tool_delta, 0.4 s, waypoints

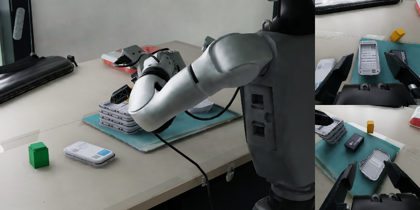R 108 480 1348, -77 61 18, 24 2 97, 63. L -73 464 1236, -63 59 51, 62 0 78, 73. Camera 550, 0 37 93, 100 0 0

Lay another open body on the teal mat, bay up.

R500500500 L489500518499500500501
